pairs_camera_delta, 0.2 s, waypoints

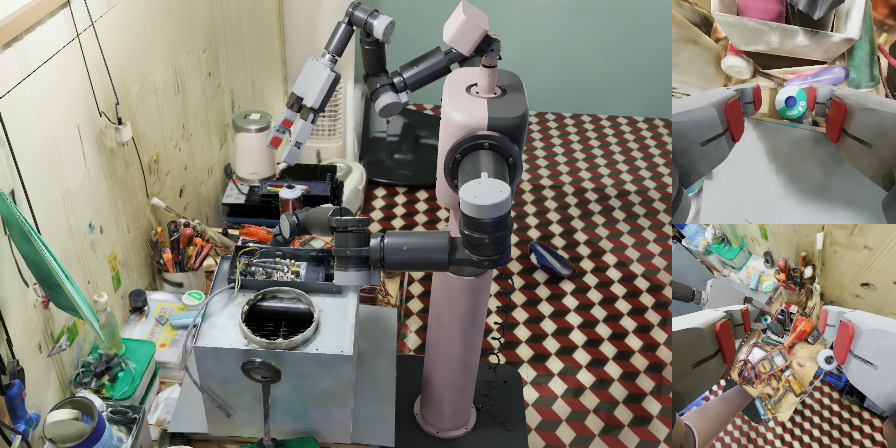R -152 -192 1960, -48 86 20, -38 -41 83, 106. L -220 196 2004, -27 46 84, 96 21 20, 74. Camera 1344, 0 -83 -56

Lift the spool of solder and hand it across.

R: position x=+0 y=+0 z=+0 | L: position x=-1 y=+0 z=+0 rotation rx=+0.0 ry=+0.4 rz=+0.0 grip=+1
